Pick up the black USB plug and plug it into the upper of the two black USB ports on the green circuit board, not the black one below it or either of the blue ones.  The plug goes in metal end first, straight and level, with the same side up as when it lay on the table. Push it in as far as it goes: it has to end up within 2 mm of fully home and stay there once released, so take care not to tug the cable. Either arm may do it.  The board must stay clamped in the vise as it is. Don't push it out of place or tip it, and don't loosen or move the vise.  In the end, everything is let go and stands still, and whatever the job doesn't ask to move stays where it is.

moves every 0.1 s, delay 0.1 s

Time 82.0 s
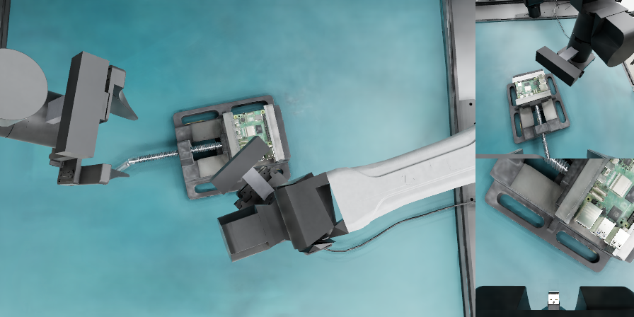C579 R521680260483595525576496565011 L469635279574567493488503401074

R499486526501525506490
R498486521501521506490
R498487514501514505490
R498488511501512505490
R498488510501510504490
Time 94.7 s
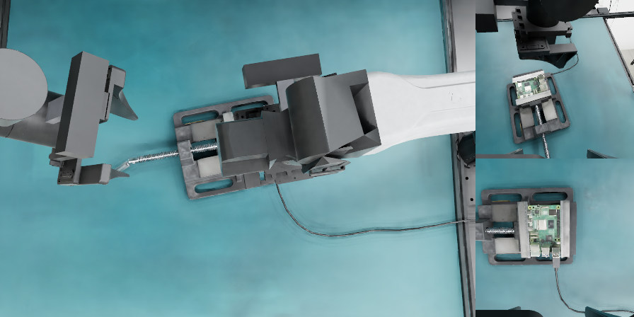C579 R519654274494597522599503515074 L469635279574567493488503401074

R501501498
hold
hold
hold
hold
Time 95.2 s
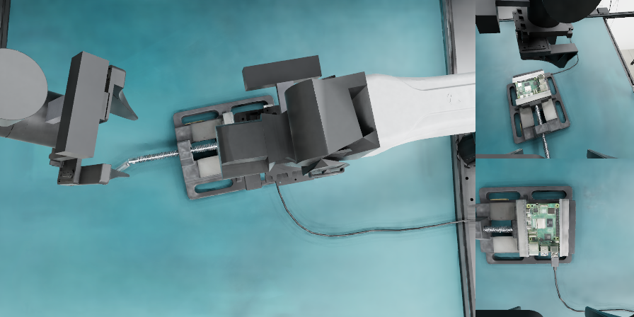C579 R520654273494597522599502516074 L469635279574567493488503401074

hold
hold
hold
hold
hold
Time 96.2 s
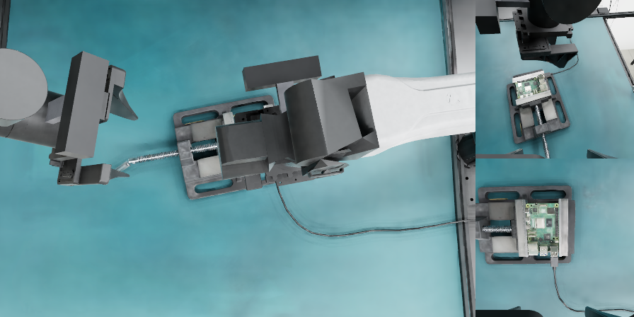C579 R520655273495597522599502516074 L469635279574567493488503401074

done
